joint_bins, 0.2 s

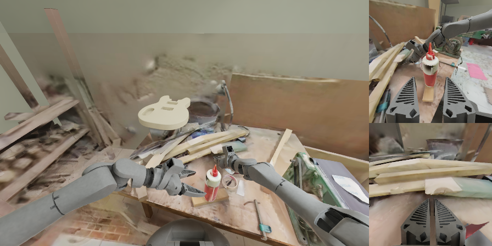R joints -55 -30 -31 -76 36 -25 -3, 538 -194 30, 75 22 -63, 28 -96 0, 13. L joints 71 55 30 -129 -29 33 -28, 252 -36 180, 27 -78 -57, -94 -33 0, 99. Base. Camera -111 25 740, 84 0 -55, 0 -100 0

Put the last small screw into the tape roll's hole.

137 134 124 144 125 133 132 28 128 128 128 128 128 128 128 212 128 128 128
